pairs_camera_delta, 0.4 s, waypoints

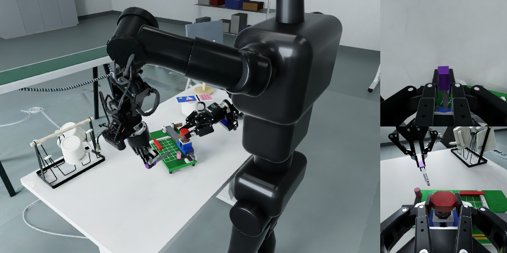R -19 25 1102, -82 54 -17, -46 -47 75, 43. L -140 125 989, 17 74 66, -72 -37 59, 16. Camera 704, 0 -86 -52

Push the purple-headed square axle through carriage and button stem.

R: position x=+2 y=+4 z=+4 rotation rx=+0.4 ry=+0.2 rz=-0.4 grip=-43 | L: position x=+2 y=-29 z=+44 rotation rx=+0.6 ry=+10.1 rz=+5.5 grip=-16
